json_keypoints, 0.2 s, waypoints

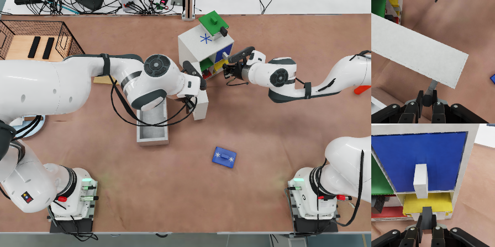R 551 -179 98, 61 39 -69, 54 -84 1, 17. L 319 21 207, 16 -24 -96, -82 -57 0, 18. Camera -90 27 1044, 34 0 -94, 0 -100 0
{"right": {"points": [478.5, -225.8, 181.6, 541.4, -163.8, 98.3, 561.3, -194.7, 98.5]}, "left": {"points": [299.6, 50.4, 321.5, 303.9, 10.4, 206.9, 334.8, 31.8, 206.8]}}

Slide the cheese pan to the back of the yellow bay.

{"right": {"points": [488.0, -222.1, 178.2, 552.8, -166.2, 93.5, 563.9, -183.0, 93.3]}, "left": {"points": [300.1, 51.0, 321.1, 313.2, 15.4, 206.8, 329.5, 26.9, 206.9]}}
